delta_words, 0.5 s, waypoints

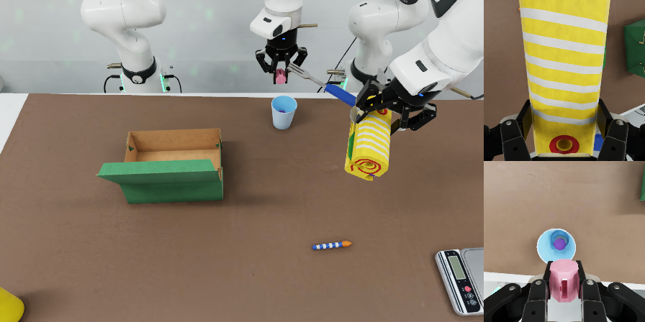R 108 708 807, 5 100 -8, -100 4 -4, 28. L 274 583 522, -27 95 13, -93 -29 24, 69. Camera 896, 0 81 59, 100 0 0

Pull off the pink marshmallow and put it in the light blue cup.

R right 20 down 34 near 1 tipaway 5 ccw 2 tipleft 3 close 28 L right 0 tipaway 0 close 40
